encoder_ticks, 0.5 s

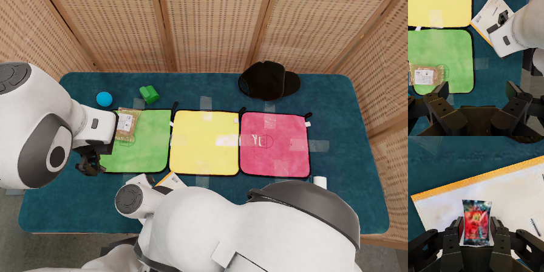R joints 48 19 12 -145 -14 163 -1, 203 155 21, 0 0 -100, 50 -87 0, 39. L joints 0 -41 0 -154 0 112 45, 323 252 306, -3 0 -100, -100 0 3, 85. Camera 165 -23 882, 35 1 -94, 4 -100 0
2600,2263,2185,399,1888,3905,2037,39,2050,1587,2049,298,2046,3318,2564,85

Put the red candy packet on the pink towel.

2518,2106,2236,337,2012,3813,1950,0,2050,1587,2049,298,2046,3318,2564,85
